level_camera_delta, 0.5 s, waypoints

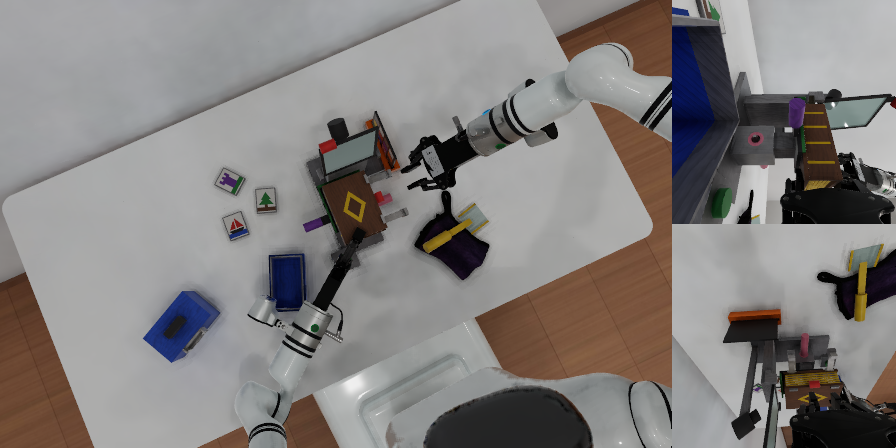R 132 887 183, -59 77 -24, 38 0 -92, 23. L 43 962 89, 48 0 88, 1 -100 0, 40. Camera 1087, 1 99 12, 100 -1 0

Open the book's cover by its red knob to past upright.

R500500500500500500499 L496500502500500500484
